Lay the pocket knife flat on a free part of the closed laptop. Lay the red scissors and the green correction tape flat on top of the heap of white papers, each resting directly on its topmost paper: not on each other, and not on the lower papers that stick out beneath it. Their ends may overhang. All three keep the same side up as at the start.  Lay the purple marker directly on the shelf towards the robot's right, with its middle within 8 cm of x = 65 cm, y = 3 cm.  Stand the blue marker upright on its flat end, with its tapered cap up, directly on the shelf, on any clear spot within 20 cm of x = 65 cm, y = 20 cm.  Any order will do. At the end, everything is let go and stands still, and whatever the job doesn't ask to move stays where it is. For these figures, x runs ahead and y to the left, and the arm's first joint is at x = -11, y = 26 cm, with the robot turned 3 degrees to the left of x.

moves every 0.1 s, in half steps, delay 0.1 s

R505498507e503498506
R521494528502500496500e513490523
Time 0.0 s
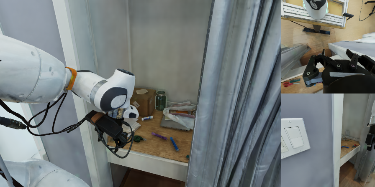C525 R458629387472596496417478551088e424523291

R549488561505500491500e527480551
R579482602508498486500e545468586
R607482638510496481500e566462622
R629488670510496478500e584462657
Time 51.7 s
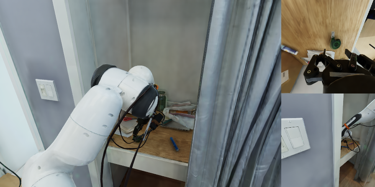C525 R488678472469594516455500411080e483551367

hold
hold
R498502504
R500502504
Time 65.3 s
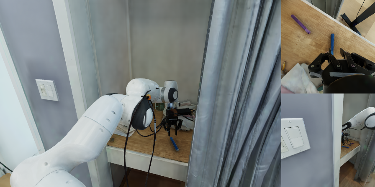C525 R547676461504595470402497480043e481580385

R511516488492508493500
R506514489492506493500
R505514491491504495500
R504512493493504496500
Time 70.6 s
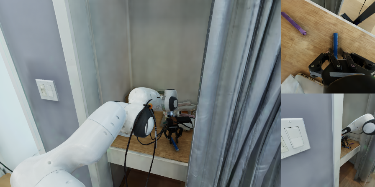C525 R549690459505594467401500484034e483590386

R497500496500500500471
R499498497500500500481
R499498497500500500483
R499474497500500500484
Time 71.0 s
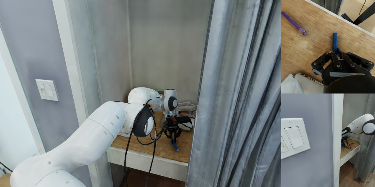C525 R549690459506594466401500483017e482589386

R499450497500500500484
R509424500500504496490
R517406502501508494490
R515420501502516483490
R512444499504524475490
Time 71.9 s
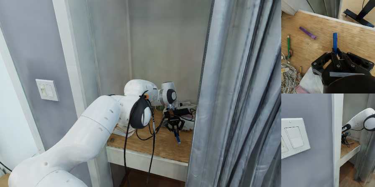C525 R554677462519593469402520501017e479581386

R509478491515534465490
R511478492516534466490
R511478492519532465490
R510480494519532465490
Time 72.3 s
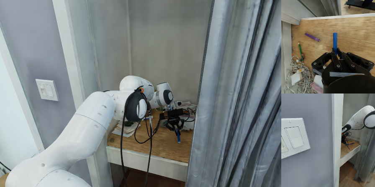C525 R557676463532590471410538519017e475576387

R510482494521532466490
R509482496523532467490
R511482497524530468490
R511482497524530468490
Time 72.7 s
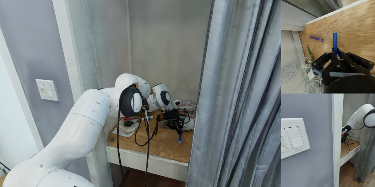C525 R561674464545586474423551538017e471573388

R511482497526530469490
R509484496526528469490
R508484498528528470490
R511486497529526468490
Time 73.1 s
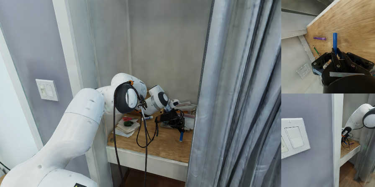C525 R564672465556580477440558555017e467571390

R510486499531526469490
R512490499531526469490
R512492499532524470490
R515496501532524470490
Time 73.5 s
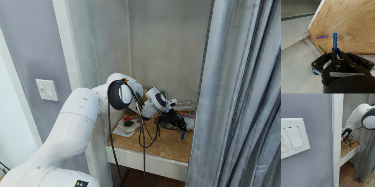C525 R567669466566572480459557571017e462571391

R517500502532522470490
R519500503532522470490
R520502504535520469490
R519502506535518469490
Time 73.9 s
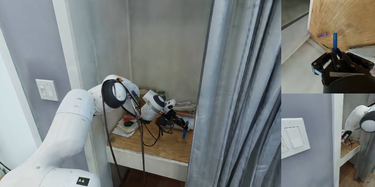C525 R570666467575564483478549584017e457573393

R520502504535518469490
R520502504537518470490
R520502504537516470490
R520504504537514470490
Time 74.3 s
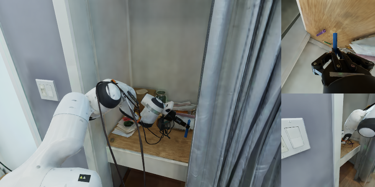C525 R574664468583553486494534594017e452577396

R519506503539512471490
R515510501539512471490
R512512499538510473490
R510514499535510473490
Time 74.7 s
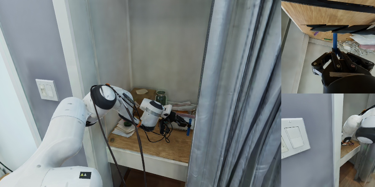C525 R576663470590542489505514599017e448584398

R513528498524506481490
R514538499513502489490
R518544501506500497490
R517542502
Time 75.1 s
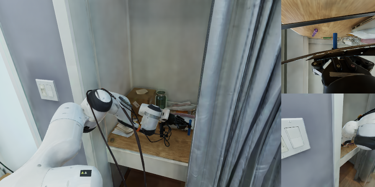C525 R577665470594534490510501600017e445590399

R514540503
R512538502
R511538501
R509540500
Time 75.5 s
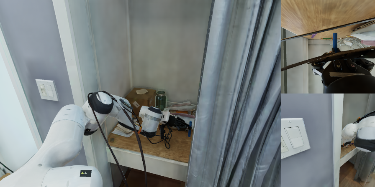C525 R578668470594533491510500600017e445593399

R509540500
R508536498
R508532498
R508528498
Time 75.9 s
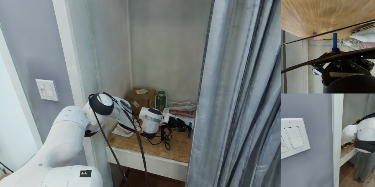C525 R578670470594532491509500600017e446595400

R508524498
R508524498
R506524497
R506522497
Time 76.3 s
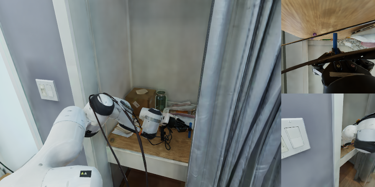C525 R579670470594533491509500600017e446595400

R504518497
R500512500
R497506501
R496502503
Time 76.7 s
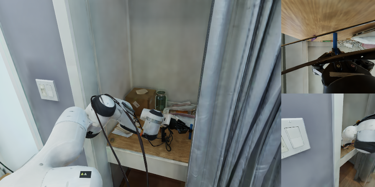C525 R580673470594534491510499600017e448597399

R496502500
hold
hold
hold
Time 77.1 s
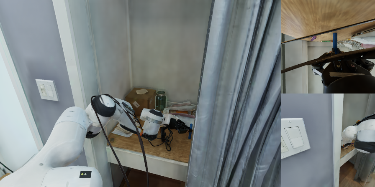C525 R579673470594534492509500600017e448597399

hold
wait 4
R497502496500502500534
R497500496500502500534
R499500497500502500533
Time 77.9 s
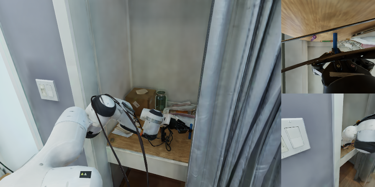C525 R579673470593535492509500600023e448597399

R502490496499500497523
R506466497499500502518
R506446497501500507509
R504418497502500513510
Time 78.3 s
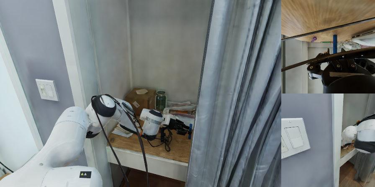C525 R579674471593536491509500600054e448595399

R502402496503500520507
R496394495503500524518
R491396495504500527513
R489414494505500525522
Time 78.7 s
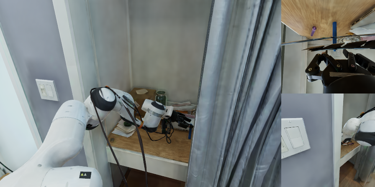C525 R580659471590542491510500600070e449585398

R489430492504500522513
R488462489500500516512
R489486487499500511500
R491502486499502506500
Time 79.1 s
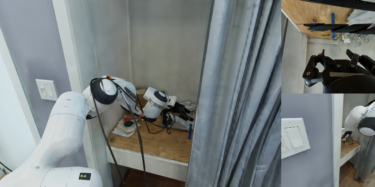C525 R580648472586550493509499600088e451573395

R493508487
R495506488
R497502489
R498498492
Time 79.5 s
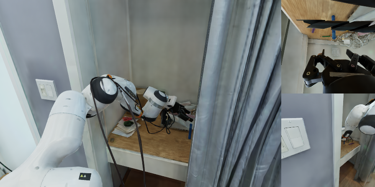C525 R579649471585552492509500600088e451572394

R498496495
R497496496
hold
hold
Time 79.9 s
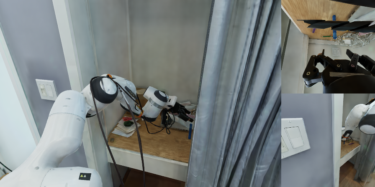C525 R579648470585552492510500600088e451571394

hold
hold
hold
hold
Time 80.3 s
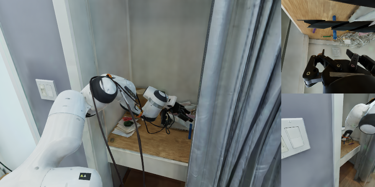C525 R579648470585552492510500600088e451571394

hold
hold
hold
hold
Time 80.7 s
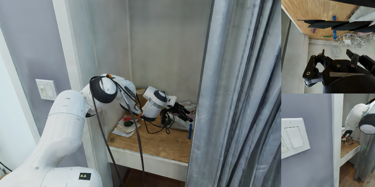C525 R579649470585552492510500600088e451571394

hold
hold
hold
hold
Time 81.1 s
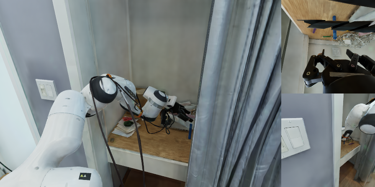C525 R579649470585552492510500600088e451571394

hold
hold
hold
hold
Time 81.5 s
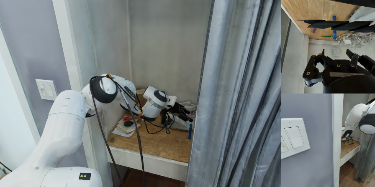C525 R579649470585552492510500600088e451571394

done
